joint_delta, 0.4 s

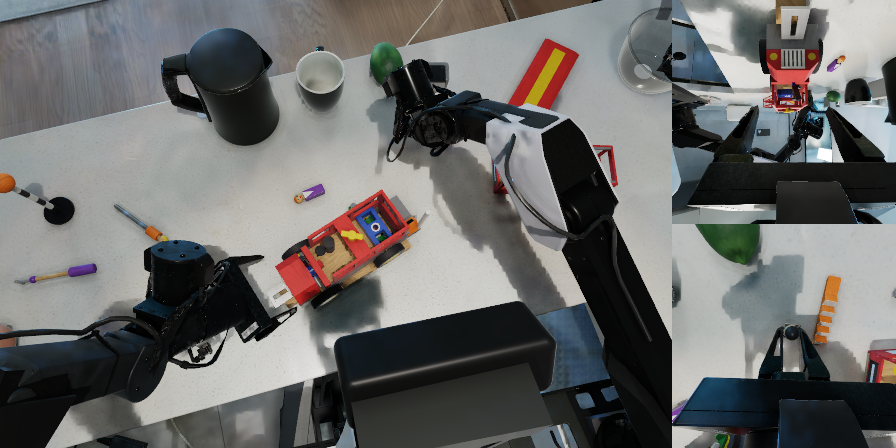R joints 22 146 -119 22 -26 32, 541 -178 45, 46 -18 -87, -31 -95 4, 17. L joints -28 95 -28 -27 -18 -143, 272 124 160, 28 -63 -73, 92 39 1, 85. Camera 169 52 816, 26 -5 -96, -18 -98 0

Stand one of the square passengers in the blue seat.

R551355593532513465483 L500500500500500500499
